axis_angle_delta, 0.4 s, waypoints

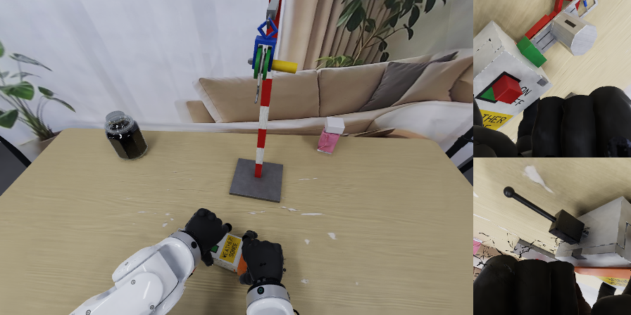R 346 -63 34, 31 26 -92, -93 26 -24, 79, tips -22 -88 213, -3 -195 208, -4 -128 129, 4 -129 100, 23 -132 101. L 388 68 46, -1 -1 -100, 94 -35 0, 69, tips -42 112 201, -24 201 197, -21 139 96, -6 135 87, 10 128 81. Camera 161 -12 621, 68 1 -74, 0 -100 -1

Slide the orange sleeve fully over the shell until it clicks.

right position: -0.2 -0.2 0.1; rotation: -0.77 0.22 -0.60 2.8; gripper: 3.7; thumb: 0.0 0.0 0.0; index: 0.0 0.0 0.0
left position: 0.2 0.3 0.0; rotation: 0.53 -0.26 0.81 0.9; gripper: 2.5; thumb: 0.0 0.0 0.0; index: -0.1 0.1 0.0
